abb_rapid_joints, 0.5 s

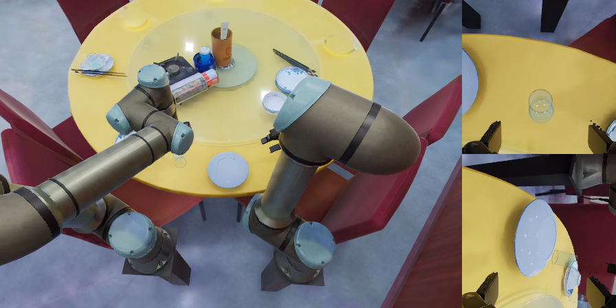R joints 59 -80 122 -82 -53 -67, 376 -136 123, -21 84 -50, -18 47 86, 87. L joints 61 -108 131 -113 -91 -31, 348 204 165, 0 0 -100, -3 100 0, 87. Camera -181 -21 979, 52 2 -86, 5 -100 1
T_ROB_R: MoveAbsJ [58.5,-80.1,122.3,-82.0,-53.1,-66.9], vmax, fine, tool0;
T_ROB_R: g_MoveTo 87.3;
T_ROB_L: MoveAbsJ [60.7,-108.4,131.3,-113.3,-90.6,-30.7], vmax, fine, tool0;
T_ROB_L: g_MoveTo 86.9;

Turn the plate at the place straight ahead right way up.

T_ROB_R: MoveAbsJ [61.3,-71.1,124.6,-79.6,-49.7,-72.1], vmax, fine, tool0;
T_ROB_L: g_MoveTo 87.2;
